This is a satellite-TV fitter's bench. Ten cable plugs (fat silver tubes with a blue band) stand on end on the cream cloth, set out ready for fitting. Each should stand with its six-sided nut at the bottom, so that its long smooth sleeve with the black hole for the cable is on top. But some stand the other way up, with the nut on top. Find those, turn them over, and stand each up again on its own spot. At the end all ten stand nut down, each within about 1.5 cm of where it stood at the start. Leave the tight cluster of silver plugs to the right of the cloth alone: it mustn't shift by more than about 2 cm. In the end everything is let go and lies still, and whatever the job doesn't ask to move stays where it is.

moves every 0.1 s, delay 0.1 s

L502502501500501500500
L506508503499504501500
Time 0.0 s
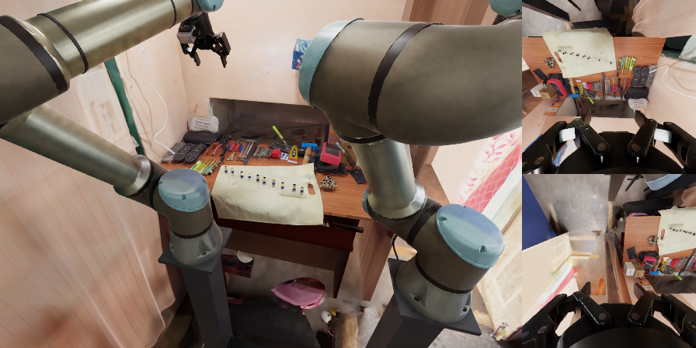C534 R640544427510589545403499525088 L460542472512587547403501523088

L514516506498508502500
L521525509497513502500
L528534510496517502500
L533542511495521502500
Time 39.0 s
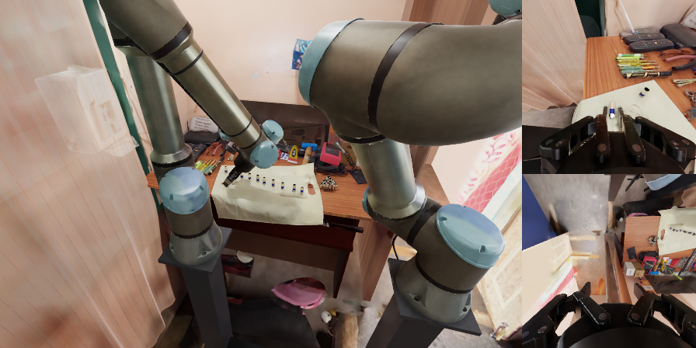C534 R640544427510589545403499525088 L465647453450584520537500593024

L498501500492500479500
L498501500492500480500
L499501500491500480500
L498501500491500479500
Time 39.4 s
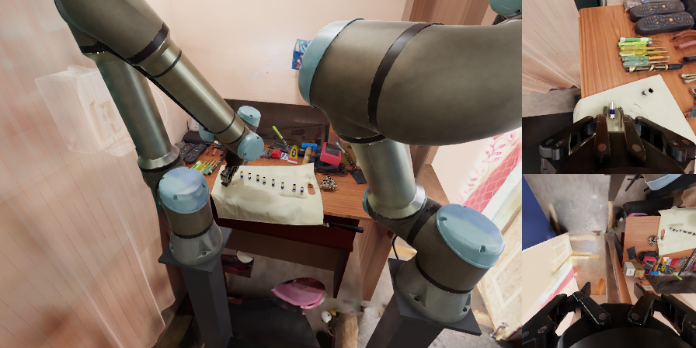C534 R640544427510589545403499525088 L464647453474596510537500593024

L499500500492500479500
L499500500492500479500
L499500500492500479500
L499500501491500479500
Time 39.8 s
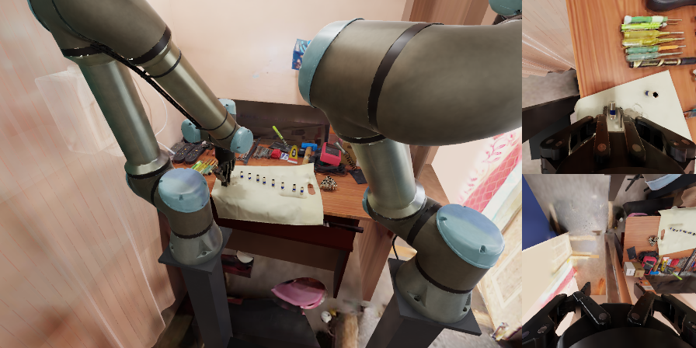C534 R640544427510589545403499525088 L464647453497600501537500593024

L499500501492500479500
L499500500491500480500
L499500500492500479500
L499500501491500479500
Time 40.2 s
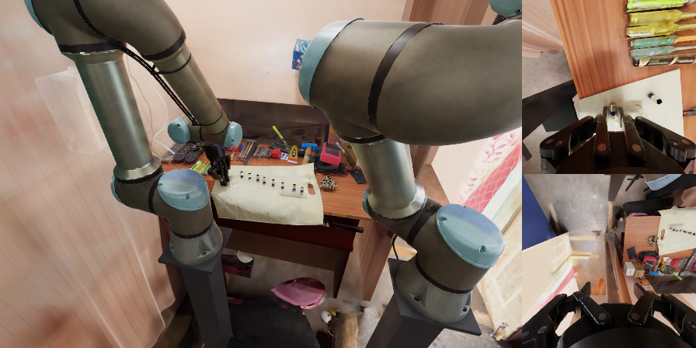C534 R640544427510589545403499525088 L464647453523597491537500593024

L499500500492499479500
L498500500491499480500
L499500500494500487500
L499500501495500487500
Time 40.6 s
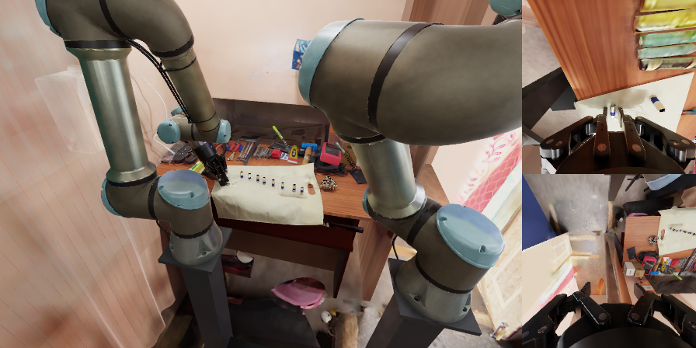C534 R640544427510589545403499525088 L463647454549585481537500593024

L500500500495500486500
L498500500495499486500
L499501500497500493500
hold
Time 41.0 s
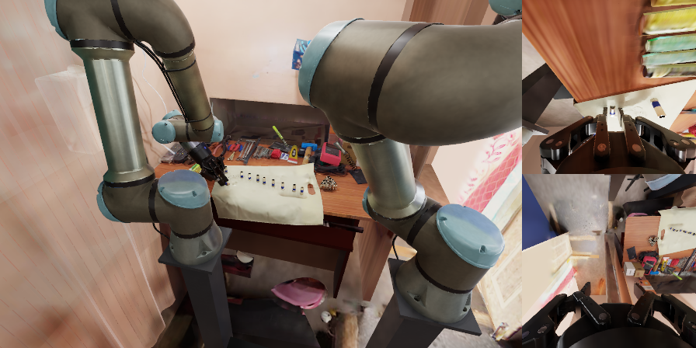C534 R640544427510589545403499525088 L463647454560577477537500593024

L500502500500500500476
L500501500500500501476
L500501500500500501478
L500501499499500500489
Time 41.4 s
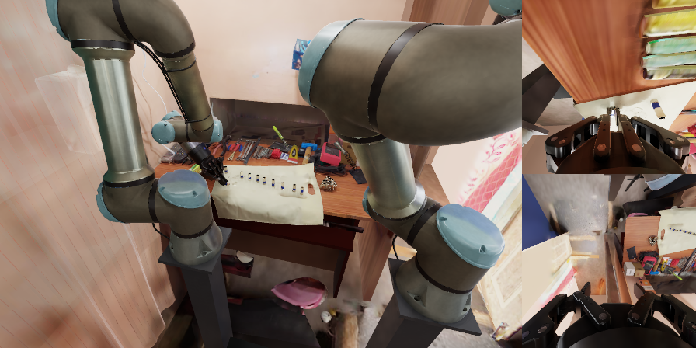C534 R640544427510589545403499525088 L463647454560577477537500593012

L500500499500500500489
L500500499500500500489
hold
hold
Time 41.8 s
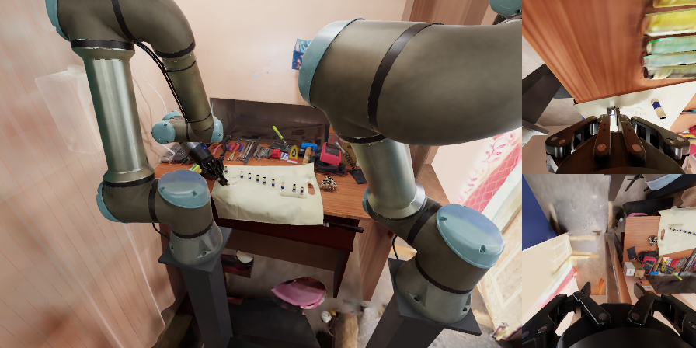C534 R640544427510589545403499525088 L463647454560577477537500593012

hold
L500498501499497507490
L501495502499494515490
L501494503499491521490
L502494504500491522490
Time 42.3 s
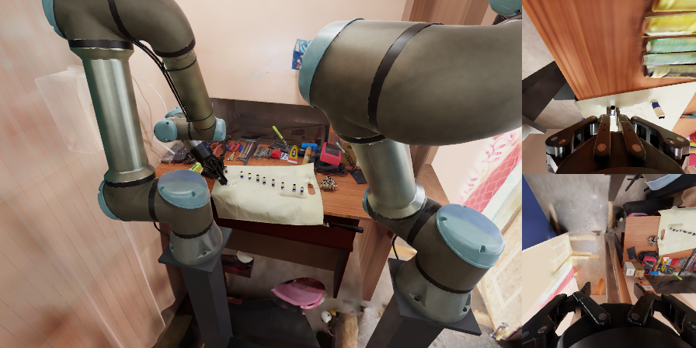C534 R640544427510589545403499525088 L463646454549584479531506595012

L502496506499491521490
L503496508499491521490
L504497509499491521490
L504496510500491521490
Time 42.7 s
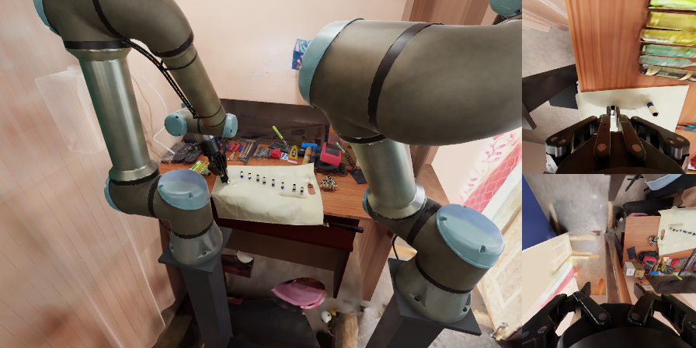C534 R640544427510589545403499525088 L464645456530594481519514597012

L505496511499491521490
L504496511499491521490
L505497512499491521490
L505498512500491521490
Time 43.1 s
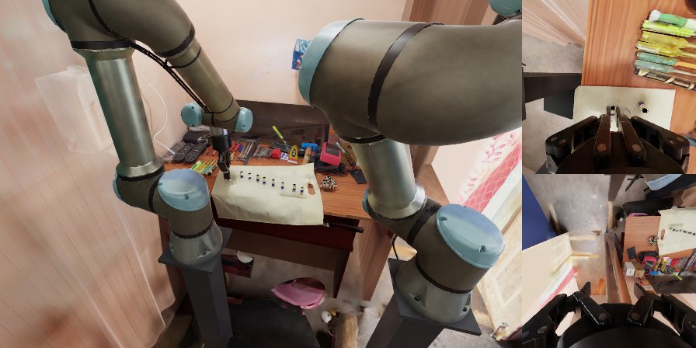C534 R640544427510589545403499525088 L465644460506598482503518598012

L505499512499491521490
L505499512499491521490
L505499512499491521490
L505499512499491521490
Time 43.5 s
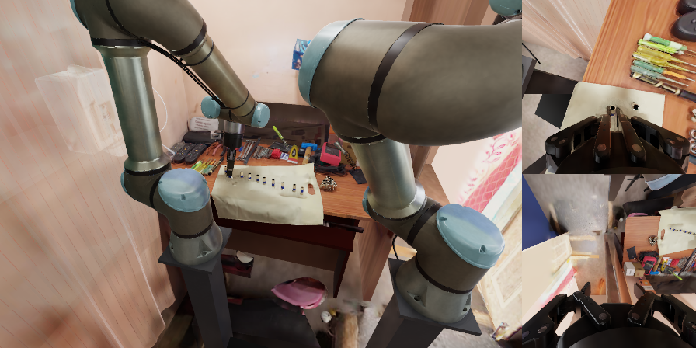C534 R640544427510589545403499525088 L467644464482596480487518598012

L505499511499491521490
L504500510499491521490
L504500509499491521490
L504500508499491521490
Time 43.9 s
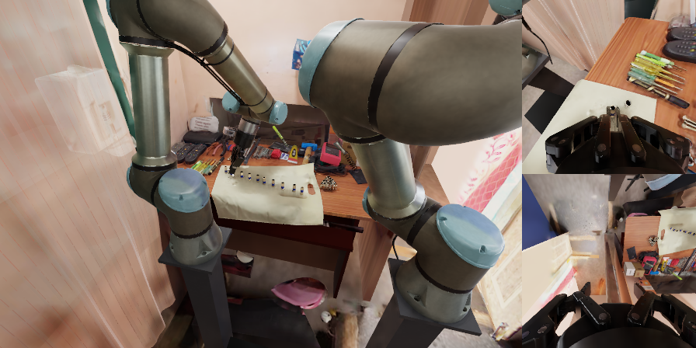C534 R640544427510589545403499525088 L468643468457586474470513594012

L503500507499491521490
L503501506500491521490
L502501504499491521490
L502501503499491521490
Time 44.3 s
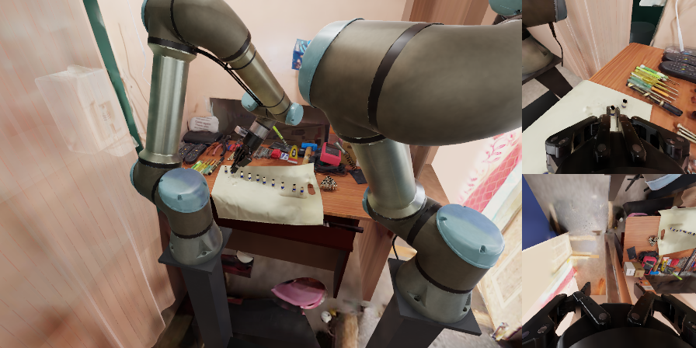C534 R640544427510589545403499525088 L469643470439572467457505590012

L501502502499495513490
L501503501500498506490
L500502500
L500501500
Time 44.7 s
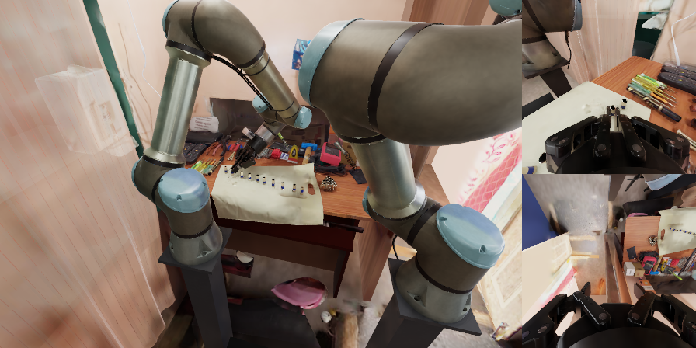C534 R640544427510589545403499525088 L469644471432564464453500588012

L500501500500500500514
L500501500500500500513
L500500500500500500513
L500499500
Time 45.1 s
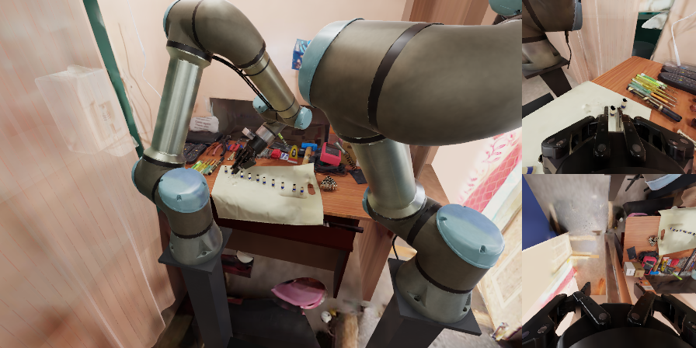C534 R640544427510589545403499525088 L469644471432564464453500588025

L500493500
L500487500
L501482500
L501482500
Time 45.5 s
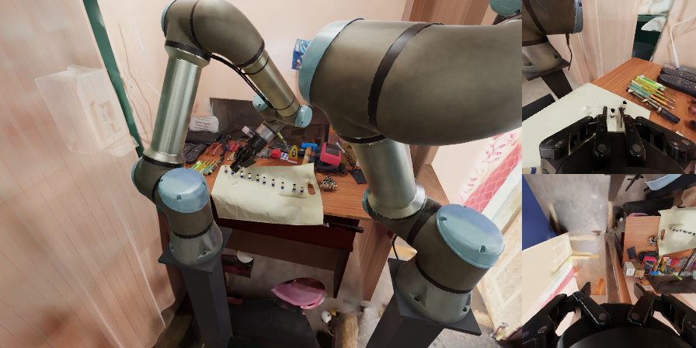C534 R640544427510589545403499525088 L469642471432564463453500588025

L501482501
L500483501
L500488501
L500494500
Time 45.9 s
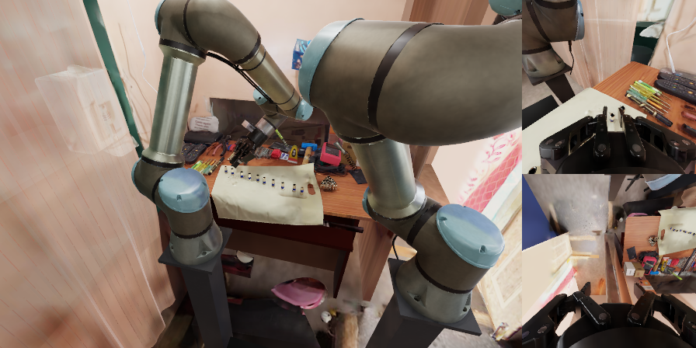C534 R640544427510589545403499525088 L469636471432564463453500588025

L500498500
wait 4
L506499498
L511499495
L516498494501501499500
L516498494
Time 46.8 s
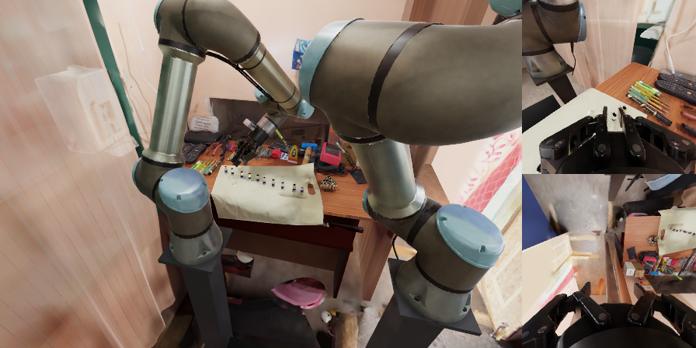C534 R640544427510589545403499525088 L471634470432564464453500588025

L516498494
L516499493500501500500
L516499493
L515499494500502500500
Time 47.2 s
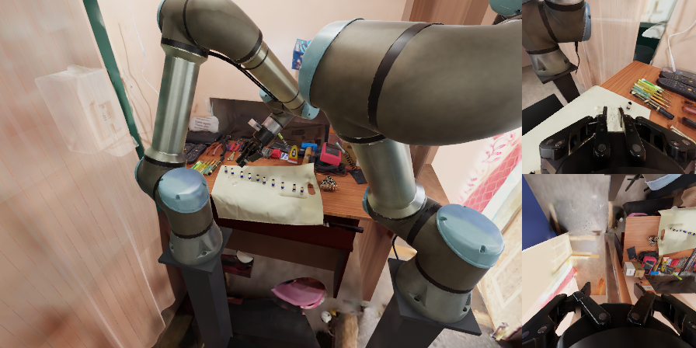C534 R640544427510589545403499525088 L477634467432565465454500589025

L515498495
L515499494
L516499494500501499500
L516499493
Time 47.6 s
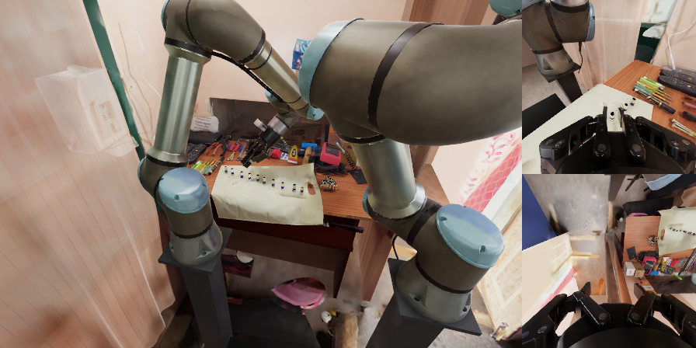C534 R640544427510589545403499525088 L482633465432565466455500589025

L516499494
L516498494501501499500
L516499494
L515499494
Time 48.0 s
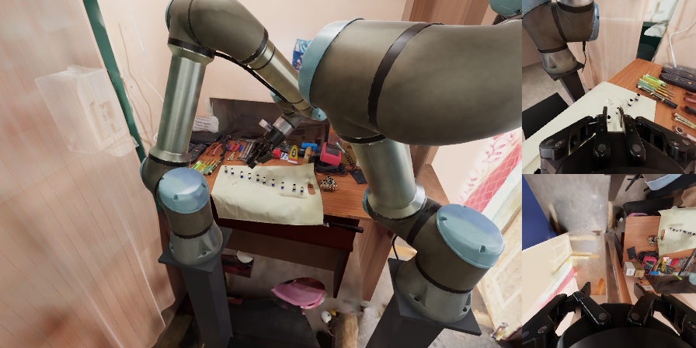C534 R640544427510589545403499525088 L488633463432566467456500590025

L515499494500501500500
L515500494
L516500493500502500500
L516500493
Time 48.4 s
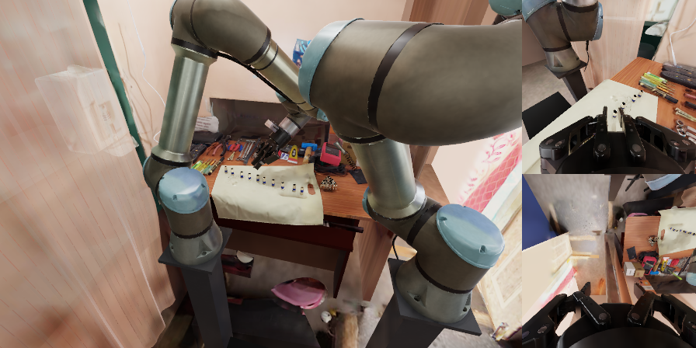C534 R640544427510589545403499525088 L494632461432566468457500590025

L516500493
L516500494500501499500
L516500494
L514500494
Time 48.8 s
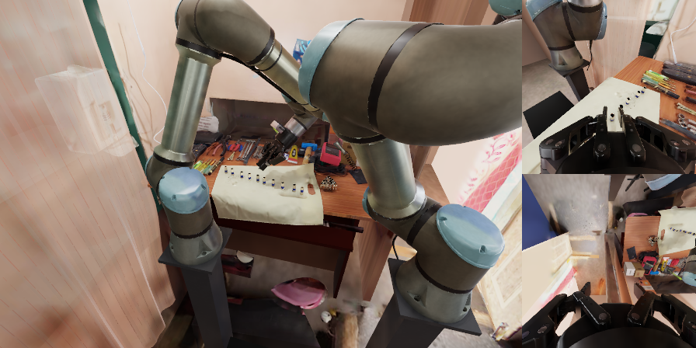C534 R640544427510589545403499525088 L498632459432567469459500591025

L515500494500501500500
L515501494
L516501494500502499500
L515501494
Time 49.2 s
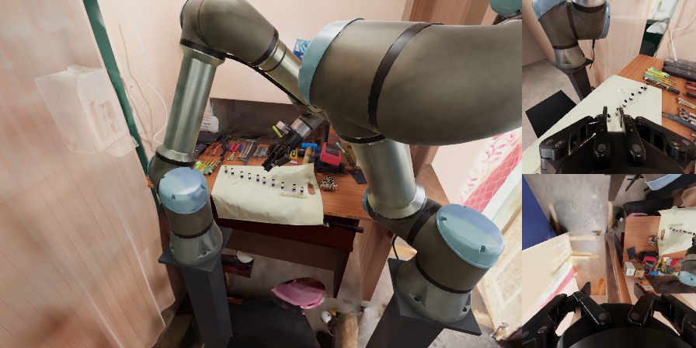C534 R640544427510589545403499525088 L504632457432567470460500591025

L516501493
L516500493
L516501493500501500500
L514501494
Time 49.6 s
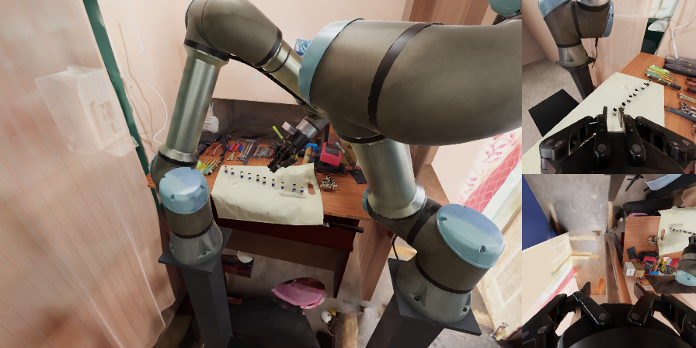C534 R640544427510589545403499525088 L509632454432568471461500592025

L515501494501502500500
L515501494
L516502493
L516502494500501499500
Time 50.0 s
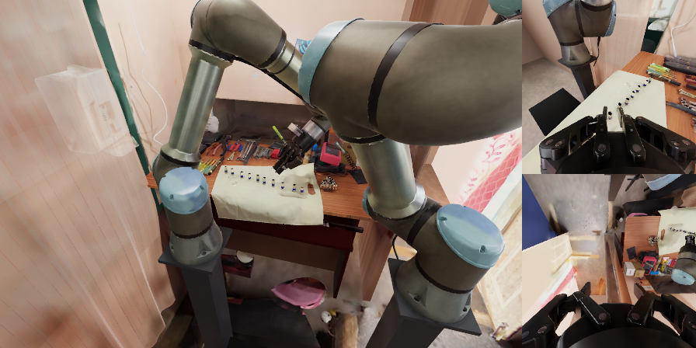C534 R640544427510589545403499525088 L514632452432568473462500593025

L516502493
L516502494
L516502493
L515502494500501500500
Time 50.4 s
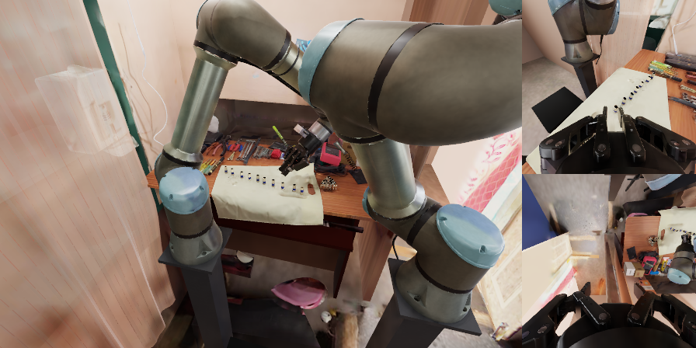C534 R640544427510589545403499525088 L520632450433569473463500593025

L515502493
L515502494500502500500
L515502493
L516502493
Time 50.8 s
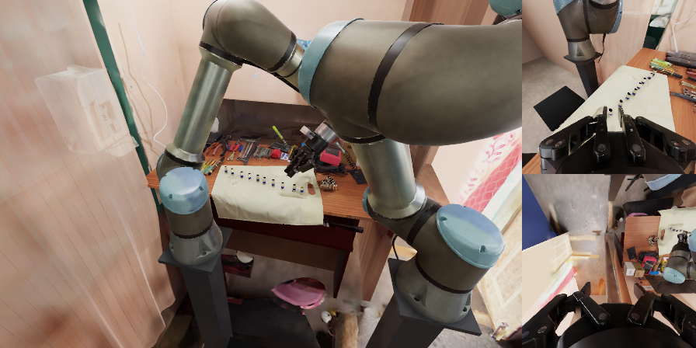C534 R640544427510589545403499525088 L526633448432569474465500594025

L516503493500501499500
L516503494
L515503494
L515502494500501500500
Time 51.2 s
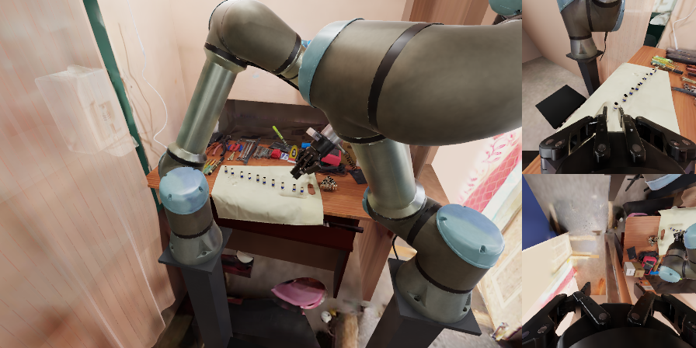C534 R640544427510589545403499525088 L531633446433570475465500594025

L514502494
L512502494
L511503495500501500500
L510502495
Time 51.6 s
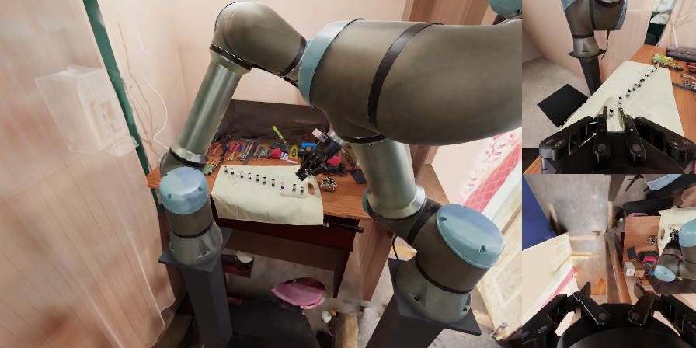C534 R640544427510589545403499525088 L535634444432570476466500594025

L509502496
L508502496
L507502497501501500500
L507502497
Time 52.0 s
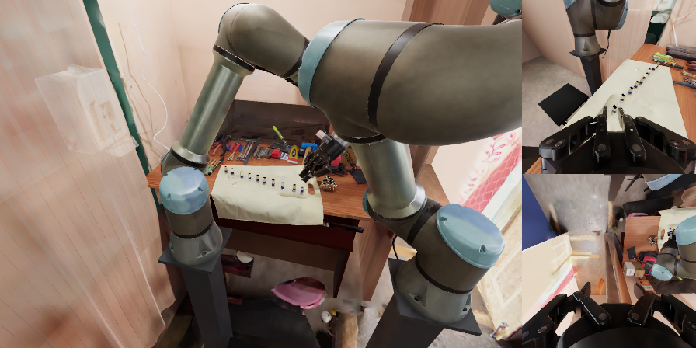C534 R640544427510589545403499525088 L538634442432570476467500594025

L506502498
L506502498
L506501497
L505501497
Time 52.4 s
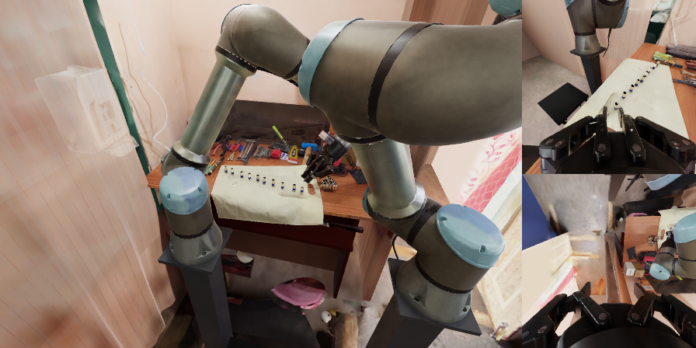C534 R640544427510589545403499525088 L540635442432570477468499595025

L504501498
L504502499
L504502498
L504501498500501499500
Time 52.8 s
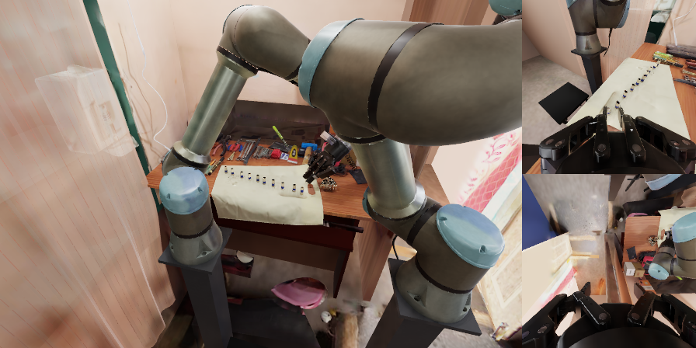C534 R640544427510589545403499525088 L542635441432570477468499595025

L503501498
L503501499
L503501499
L503501499
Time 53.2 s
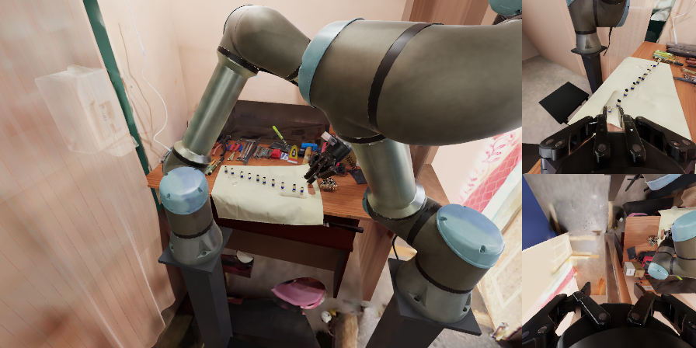C534 R640544427510589545403499525088 L542635441433571478468500595025

L503501498
L503501498
L503501498
L503502498
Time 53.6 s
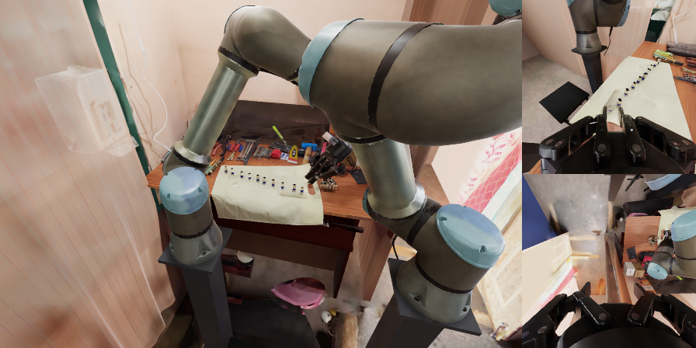C534 R640544427510589545403499525088 L543635440433571478468500595025

L503501499
L502501499
hold
hold
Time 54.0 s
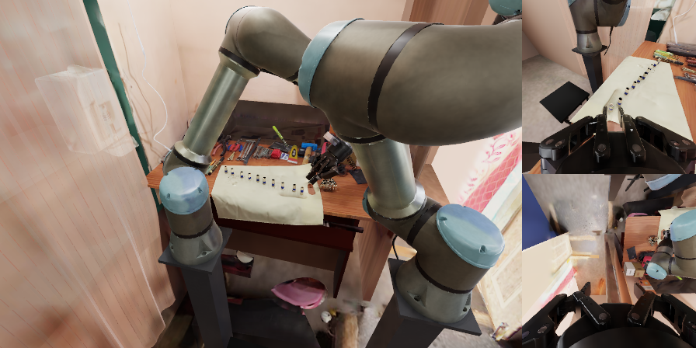C534 R640544427510589545403499525088 L544635440433571478468500595025

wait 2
L497506498
L493511497
L490514496
L490513497
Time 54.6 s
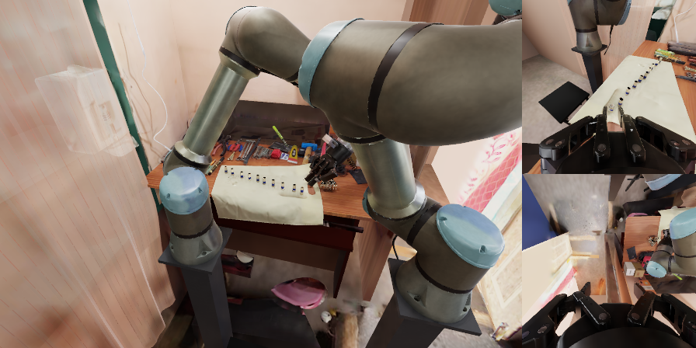C534 R640544427510589545403499525088 L542638439433571478469500595025

L491512497
L492511497
L493509497
L495506498
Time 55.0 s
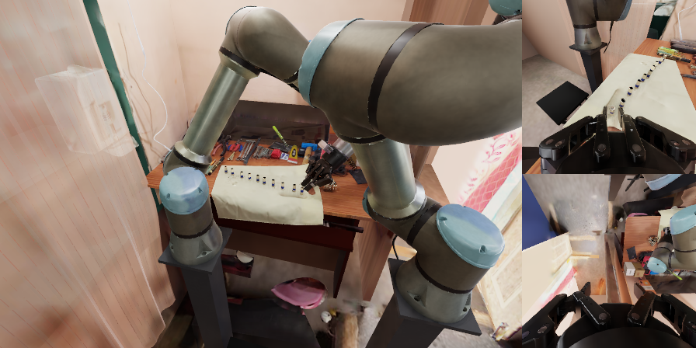C534 R640544427510589545403499525088 L539642438433571478469500595025

L497504499
L499502500500500500476
L499501500500500500476
L499501500500500500477
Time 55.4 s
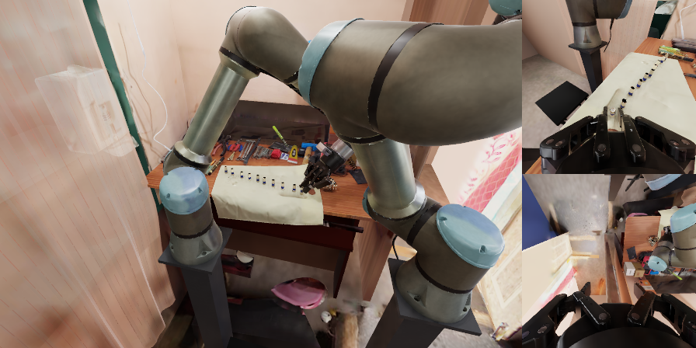C534 R640544427510589545403499525088 L538644438433571478469500595018

L499501500500500500489
L500499500505497494489
L500496500510494489489
L500496500514491484490
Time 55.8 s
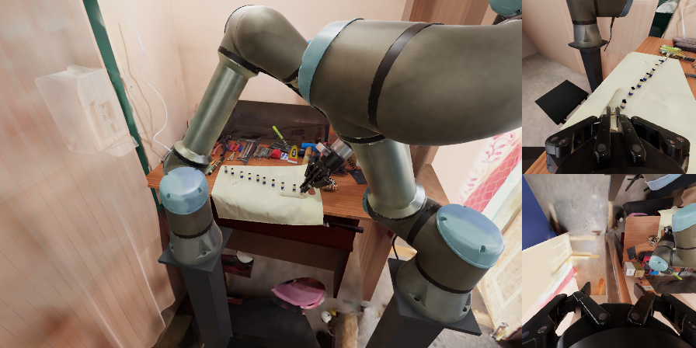C534 R640544427510589545403499525088 L538644438436574479467498594012

L500496500515491484490
L500498499515491484490
L501498499515491484490
L501499499514491485490
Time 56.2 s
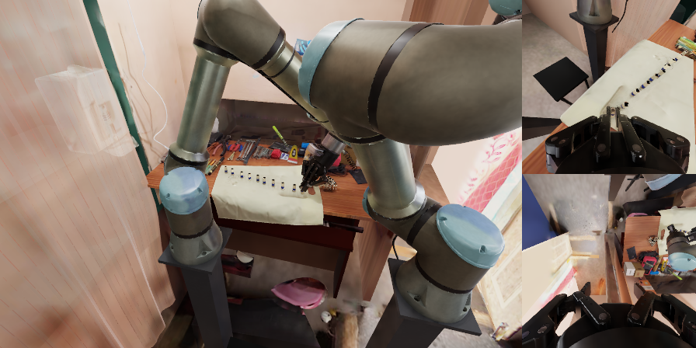C534 R640544427510589545403499525088 L538643437454588488455488588012

L500499499514491484490
L500500498514491485490
L500500498515491484490
L501500499515491485490
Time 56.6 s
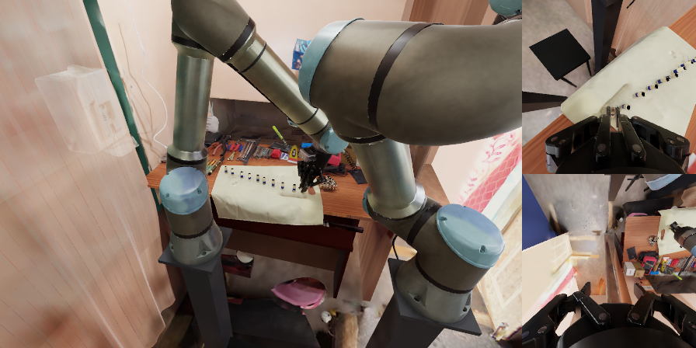C534 R640544427510589545403499525088 L538643437472596500442483580012

L500500499515491484490
L500501499514491484490
L500501498514491484490
L501502498515491485490
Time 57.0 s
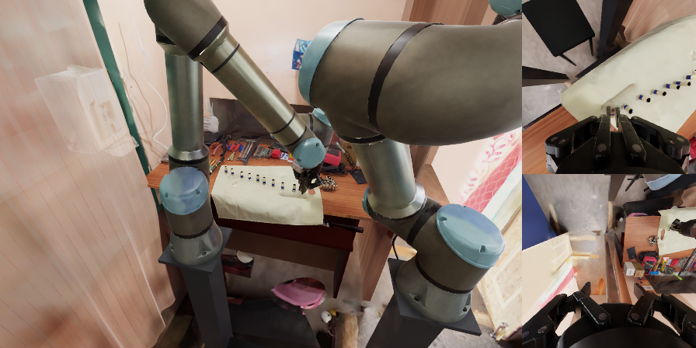C534 R640544427510589545403499525088 L538644436493598518429482568012

L501502498515491485490
L501502499514492485490
L500501499513492485490
L500501499509494490490
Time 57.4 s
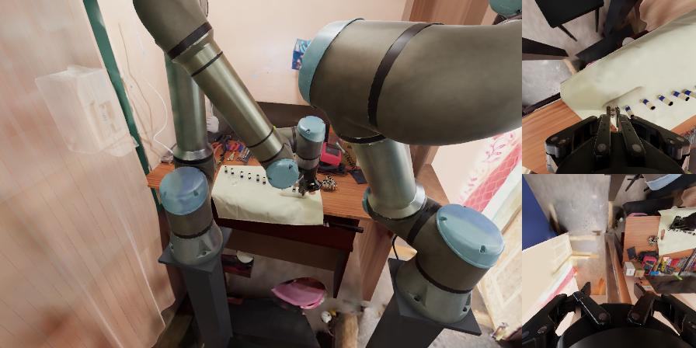C534 R640544427510589545403499525088 L538644436506594534420484558012

L500501499509495491490
L501501500508495491490
L500502499509495490490
L500501500506496493490
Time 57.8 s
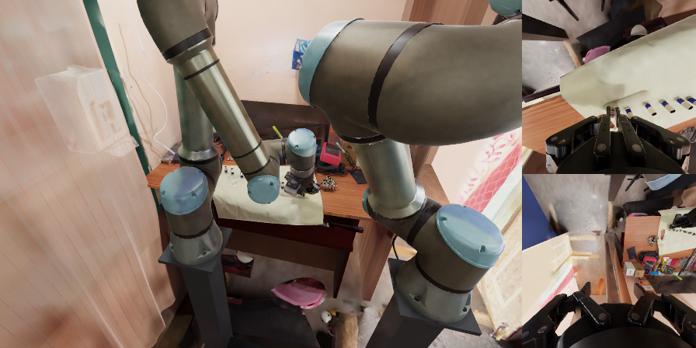C534 R640544427510589545403499525088 L538645435516587546414489549012

L500502500505497495490
L500502500505497495490
L500502499506496494490
L500502499507496493490
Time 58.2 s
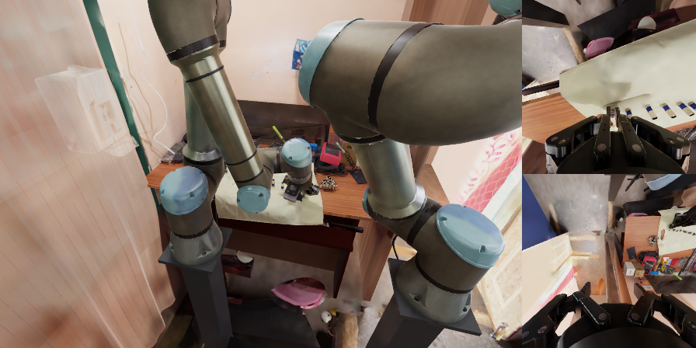C534 R640544427510589545403499525088 L538646435519583553411492545012

L501501500506497494490
L500502500506497494490
L500501500505496494490
L500502500506496493490
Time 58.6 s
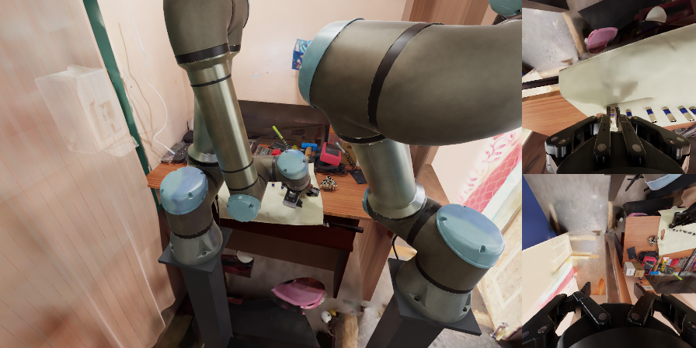C534 R640544427510589545403499525088 L538646435523577560409496541012

L500502501507496493490
L500502500506497494490
L500501500503498497514
L501500500500500499513
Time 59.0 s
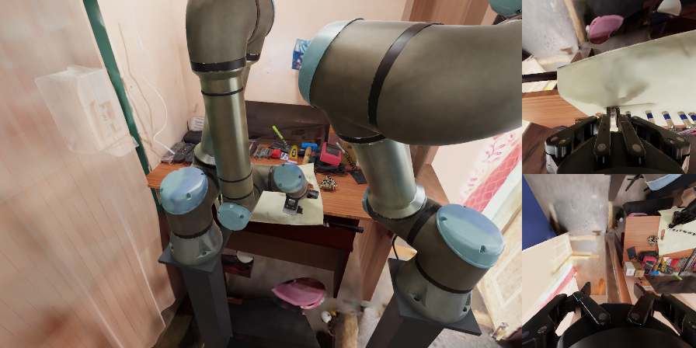C534 R640544427510589545403499525088 L538647435526571566407500537012

L500500500500500500513
hold
hold
hold
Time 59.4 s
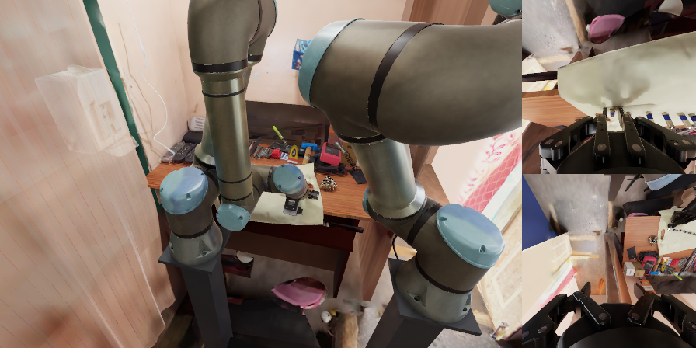C534 R640544427510589545403499525088 L538647435526571566407499537025

hold
L501499501492500503500
L501499501485500506500
L501498502479500508500
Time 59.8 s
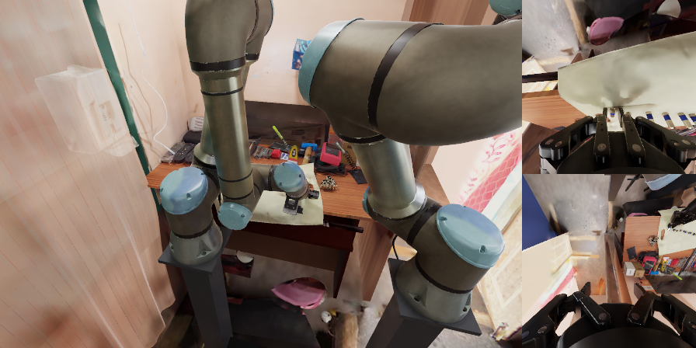C534 R640544427510589545403499525088 L538647435524574562407499537025

L500500501480500508500
L500500501480500508500
L500501500480500508500
L501500501480500508500
